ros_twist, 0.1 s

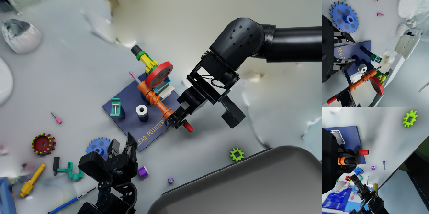R 295 -56 147, -22 60 -77, -27 72 64, 23. L 297 112 114, 79 -28 -55, -4 -91 41, 47. Camera 164 42 907, 23 -9 -97, -36 -93 0

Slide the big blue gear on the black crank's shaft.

right_twist: {linear: {x: 0.000, y: 0.000, z: 0.000}, angular: {x: 0.00, y: 0.00, z: 0.00}}
right_gripper: {position: 0.000}
left_twist: {linear: {x: -0.034, y: 0.089, z: -0.058}, angular: {x: 0.47, y: -0.49, z: 0.16}}
left_gripper: {position: 0.047}
